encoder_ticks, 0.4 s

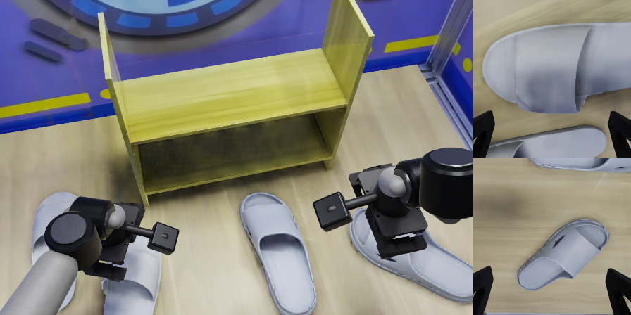R joints -55 73 -75 -142 -6 59 -57, 298 -178 249, 0 1 -100, 100 0 0, 89. L joints -7 54 -24 -117 -46 8 -84, 405 230 108, -4 1 -100, -93 37 4, 89. Camera 28 104 941, 54 -12 -84, -22 -98 0
1428,2878,1193,427,1976,2717,1400,89,1972,2662,1769,716,1530,2144,1087,89

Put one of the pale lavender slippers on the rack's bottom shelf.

1430,2883,1190,424,1975,2715,1404,89,1969,2655,1769,729,1525,2144,1096,89
